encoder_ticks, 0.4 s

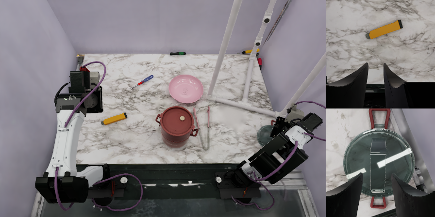R joints -56 76 42 -27 -18 -27, 193 -514 61, 52 -20 -83, -39 -92 -1, 49. L joints 0 67 73 -62 -1 0, 260 311 225, 57 1 -82, 2 -100 0, 25. Camera -169 51 972, 49 -2 -87, -1 -100 1
1412,2910,2528,1741,1841,1741,49,2045,2806,2877,1344,2039,2047,25

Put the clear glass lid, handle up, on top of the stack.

1414,2927,2494,1815,1845,1754,49,2045,2806,2877,1344,2039,2047,26
